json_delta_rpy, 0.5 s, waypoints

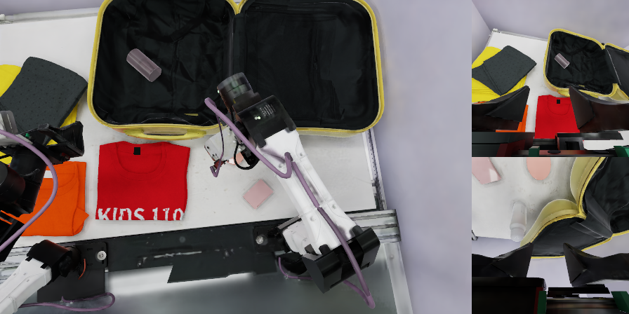R 281 -248 188, 23 -5 -97, 86 47 18, 68. L 294 207 254, 96 -7 -28, -1 -97 23, 91. Camera 66 -159 885, 20 -2 -98, -10 -100 0

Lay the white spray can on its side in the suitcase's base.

{"right": {"position": {"x": -34.7, "y": -44.0, "z": -8.0}, "rotation": {"roll": -10.2, "pitch": 2.9, "yaw": 9.0}}, "left": {"position": {"x": 0.1, "y": 0.0, "z": 0.2}}}
